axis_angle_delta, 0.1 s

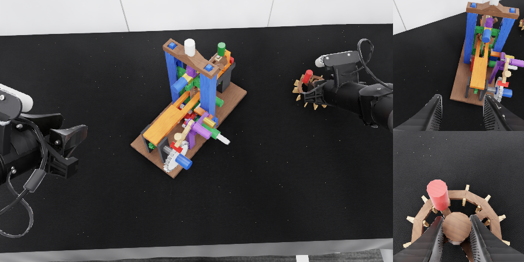R 451 -295 54, 69 15 -71, 17 -98 -3, 23. L 232 184 295, 68 -38 -63, -48 -88 2, 38. Camera 2 -3 704, 47 0 -88, -4 -100 -2

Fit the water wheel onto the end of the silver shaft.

right position: -0.3 1.3 1.6; rotation: 0.85 0.08 -0.52 11.0; gripper: 0.0
left position: 0.0 0.0 0.0; gripper: 3.8
